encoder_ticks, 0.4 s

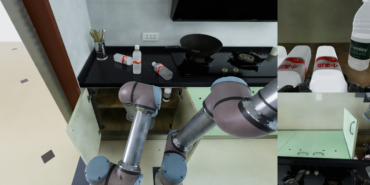R joints -20 -75 0 -11 -61 -109, 146 -548 397, 49 -11 -87, 5 99 -10, 88. L joints -110 -144 -107 49 108 -186, 678 -120 -278, 93 0 -37, -1 -100 -1, 59. Camera -255 -2 583, 75 -2 -66, -2 -100 1
1820,1199,2043,1926,1356,807,88,798,415,825,2606,3279,-69,59

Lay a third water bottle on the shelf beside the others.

1820,1199,2043,1926,1356,807,88,804,395,849,2606,3279,-70,19
